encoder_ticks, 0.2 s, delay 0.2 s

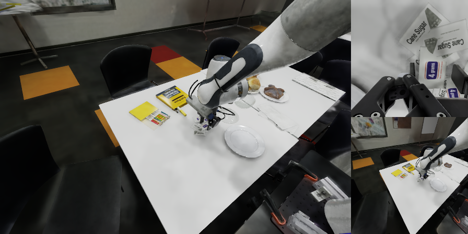R joints 24 41 -17 -115 24 150 81, 569 54 15, -5 0 -100, 100 -6 -5, 54. Camera 248 525 611, 54 -45 -72, -58 -81 7
2316,2519,1853,742,2323,3750,2972,54

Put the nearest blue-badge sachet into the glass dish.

2315,2519,1853,742,2324,3750,2973,0
